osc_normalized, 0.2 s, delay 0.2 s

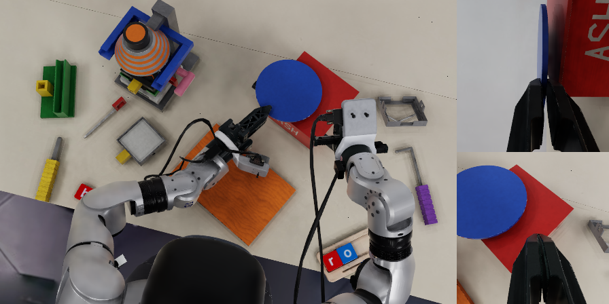R 366 -163 125, 74 23 -63, 30 -95 0, 0. L 371 -37 82, 81 -58 -2, -2 1 -100, 4. Camera 85 -28 911, 23 5 -97, 21 -98 0

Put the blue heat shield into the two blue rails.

[-0.001, 0.012, 0.006, 0.003, -0.007, 0.002, 1.00, 0.005, 0.005, -0.001, -0.004, -0.002, -0.002, 1.00]
